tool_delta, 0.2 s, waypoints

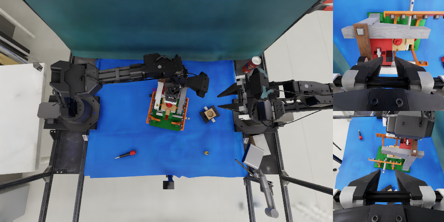R 217 509 147, -79 61 2, 4 1 100, 33. L 39 589 213, -1 100 0, -20 0 -98, 26. Camera 801, 2 98 21, 100 -2 0

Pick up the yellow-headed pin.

R394483543501460531493 L472516430506518496501
